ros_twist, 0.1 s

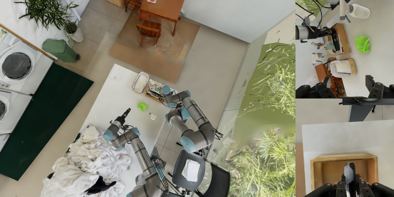R 280 -369 82, 1 0 -100, -1 100 0, 22. L 488 -57 305, -3 -72 -69, 24 67 -70, 74. Camera 300 -69 1551, 7 -14 -99, -89 -46 0

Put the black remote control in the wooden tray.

right_twist: {linear: {x: -0.002, y: -0.001, z: -0.052}, angular: {x: 0.00, y: 0.00, z: 0.00}}
right_gripper: {position: 0.000}
left_twist: {linear: {x: 0.000, y: 0.000, z: 0.000}, angular: {x: 0.00, y: 0.00, z: 0.00}}
left_gripper: {position: 0.074}
